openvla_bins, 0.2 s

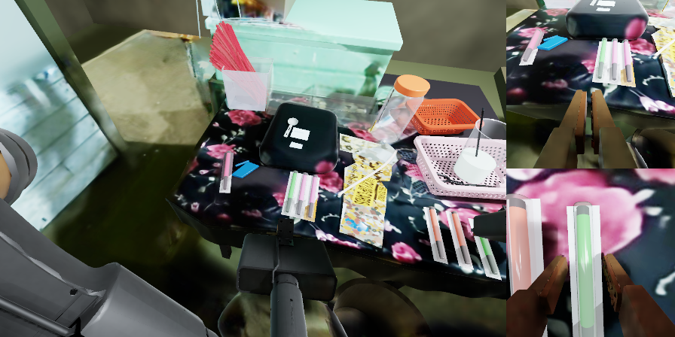R 540 154 556, 10 31 95, 96 22 -18, 27. L 59 123 489, 8 -30 95, 100 8 -6, 3. Base. Head 0 52. Camera 545, 0 -64 -77

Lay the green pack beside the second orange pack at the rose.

128 124 125 128 127 126 98 128 128 128 128 128 128 11 128 128 128 128 128
